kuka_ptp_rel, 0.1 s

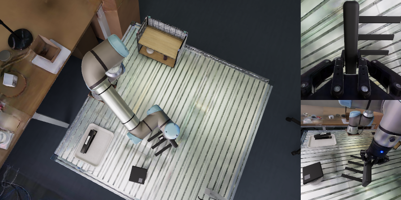R joints 66 -75 104 -119 -89 7, 557 -90 132, 0 4 -100, -49 -87 -4, 27. Camera 504 -239 1419, -11 23 -97, 90 44 0

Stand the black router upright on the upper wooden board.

PTP_REL {A1 -0.58, A2 -2.34, A3 0.97, A4 2.75, A5 2.61, A6 6.07}
GRIP(0.4)
